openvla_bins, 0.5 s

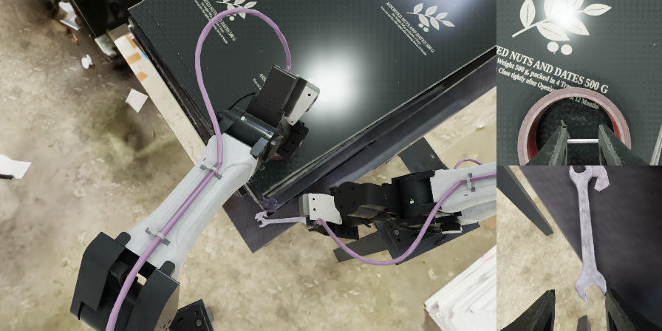R 143 120 792, -60 28 75, -1 -94 35, 34. L 72 -75 713, 32 -15 94, 81 56 -19, 21. Camera 814, 0 -31 -95

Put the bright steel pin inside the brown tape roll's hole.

128 128 128 129 128 128 98 128 128 128 128 128 128 48
